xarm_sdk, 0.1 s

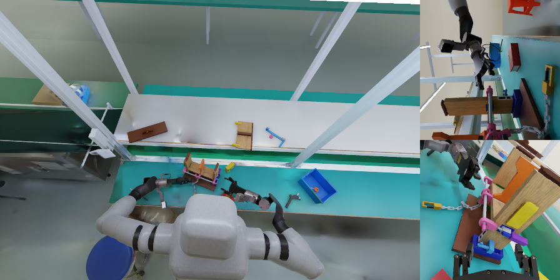R 311 -85 110, 43 87 -24, 83 -27 49, 66. L 325 142 96, 16 -99 1, 0 -1 -100, 30. Camera 12 8 1196, 49 1 -87, 6 -100 2
right.set_servo_cartesian([310.6, -85.1, 109.8, 115.8, -56.7, 131.9])
right.set_gripper_position(793)
left.set_servo_cartesian([325.1, 141.7, 96.3, -89.7, -0.1, -170.9])
left.set_gripper_position(359)

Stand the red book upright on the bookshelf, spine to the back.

right.set_servo_cartesian([307.9, -86.1, 108.6, 116.7, -57.8, 130.2])
right.set_gripper_position(808)
left.set_servo_cartesian([325.1, 141.5, 96.5, -89.7, 0.0, -171.0])
left.set_gripper_position(372)
